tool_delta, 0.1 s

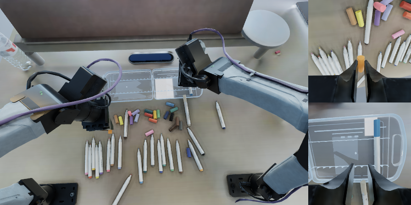R 129 585 317, -5 81 58, 100 5 1, 23. L -142 547 121, 24 95 18, 97 -25 4, 11. Camera 646, 1 94 35, 100 -1 0

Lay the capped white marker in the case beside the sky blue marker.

R496503506501494497501 L500500500500500500489
